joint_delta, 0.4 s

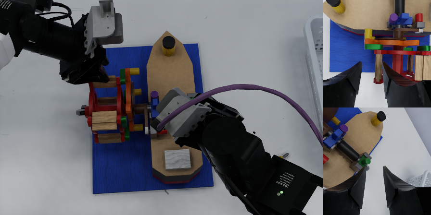R joints 54 69 43 0 26 -27, 281 -66 183, 83 40 -39, 56 -59 57, 30. L joints -15 103 90 -56 46 59, 352 109 174, 6 -76 -65, -99 -11 3, 33. Camera 4 4 860, 37 0 -93, 2 -100 1

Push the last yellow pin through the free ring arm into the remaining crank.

R510466457441629655501 L491479542453497503501
